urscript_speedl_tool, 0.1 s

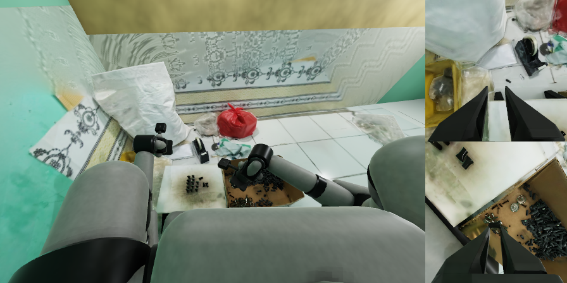R 105 568 280, -19 98 9, 52 2 85, 19. L -231 516 447, -2 79 61, 100 1 3, 30. Base. Camera 732, 0 72 69, 100 0 0

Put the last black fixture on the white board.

speedl(in_tool([0.155, -0.119, 0.037, 0.02, -0.02, -0.56]), a=5) # right
rq_move(255) # right
speedl(in_tool([0.000, 0.000, 0.000, 0.00, 0.00, 0.00]), a=5) # left
rq_move(172) # left
set_base([0.000, 0.000, 0.00])
